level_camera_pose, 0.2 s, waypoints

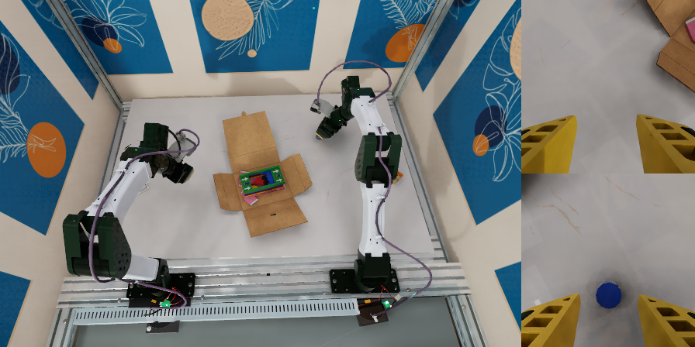R 214 894 720, -44 87 24, 47 -1 88, 50. L -277 821 504, 11 89 45, 82 17 -55, 52. Camera 956, -2 86 50, 100 2 0
R554724430456587524547499588050 L431705376511589545582517445052

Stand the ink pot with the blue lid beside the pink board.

R553724430456587523547500588050 L431705376511589544582517445052
